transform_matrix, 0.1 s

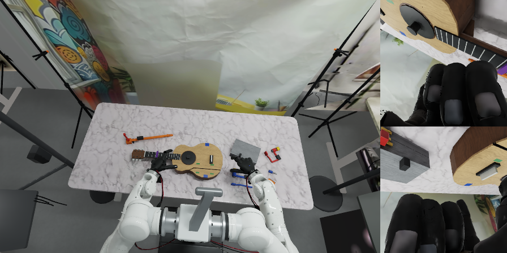R 384 -235 159, 10 77 -63, -99 4 -10, 54, tips -1 -118 216, 20 -177 206, 12 -122 113, 25 -126 115, 25 -115 98. L 371 158 163, 22 -87 -43, 92 33 -21, 93, tips -58 107 197, -54 228 195, -9 130 109, -4 126 98, 9 126 85. Camera -80 13 1416, 50 3 -87, 7 -100 0
right matrix: 0.053 -0.994 0.096 0.384 -0.632 0.042 0.774 -0.235 -0.773 -0.102 -0.626 0.159; gripper: 0.054; thumb: -0.001 -0.118 0.216; index: 0.020 -0.177 0.206; middle: 0.012 -0.122 0.113; ring: 0.025 -0.126 0.115; little: 0.025 -0.115 0.098
left matrix: -0.332 0.918 0.218 0.371 0.351 0.335 -0.874 0.158 -0.875 -0.214 -0.434 0.163; gripper: 0.093; thumb: -0.058 0.107 0.197; index: -0.054 0.228 0.195; middle: -0.009 0.130 0.109; ring: -0.004 0.126 0.098; little: 0.009 0.126 0.085

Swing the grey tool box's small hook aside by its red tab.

right matrix: 0.064 -0.996 0.069 0.390 -0.692 0.006 0.722 -0.251 -0.719 -0.094 -0.689 0.146; gripper: 0.055
